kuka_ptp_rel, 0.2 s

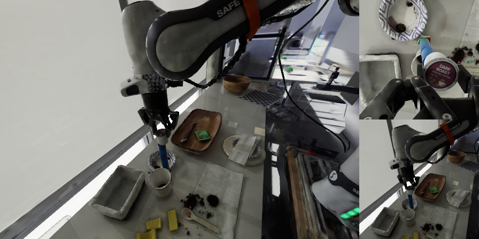R joints 0 19 21 -98 -8 116 -77, 608 208 291, 0 -1 -100, -98 -19 1, 50. Camera 362 467 579, 45 -70 -56, -86 -51 -6

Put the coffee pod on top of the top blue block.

PTP_REL {A1 0.02, A2 0.03, A3 0.01, A4 -0.05, A5 0.00, A6 0.08, A7 0.03}
GRIP(10.2)
